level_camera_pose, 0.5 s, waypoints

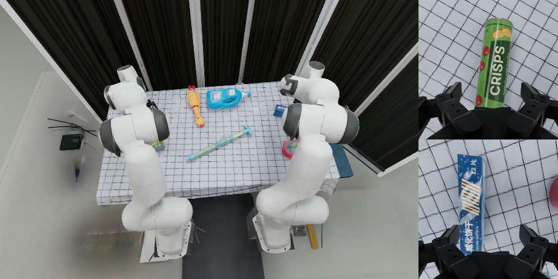R 474 1055 757, 1 100 -1, -29 -1 -96, 85. L -373 1051 685, 14 95 -28, -86 -3 -50, 85. Camera 1187, -2 88 47, 100 2 0
R619764439501600499471499404085 L407763421514595472414497450085

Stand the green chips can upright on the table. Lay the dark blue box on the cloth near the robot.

R624769447500600499467499406085 L402767428513594468408500462085
